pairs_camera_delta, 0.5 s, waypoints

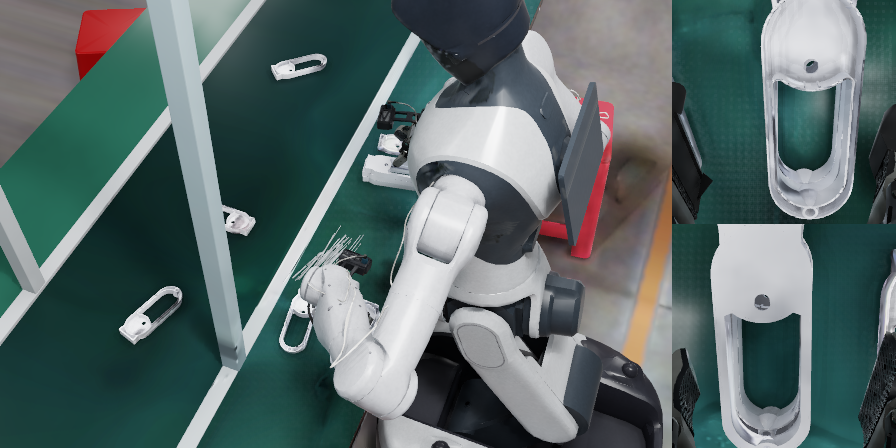R 162 -188 2188, -53 45 72, 19 -76 62, 88. L 32 202 1870, 18 28 94, 90 33 -27, 87. Camera 1670, 0 -63 -78

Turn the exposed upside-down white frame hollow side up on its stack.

R: position x=-8 y=+9 z=-10 rotation rx=-0.1 ry=-0.1 rz=+0.0 grip=+1 | L: position x=+18 y=+1 z=-2 rotation rx=+0.2 ry=+1.3 rz=+1.3 grip=+1
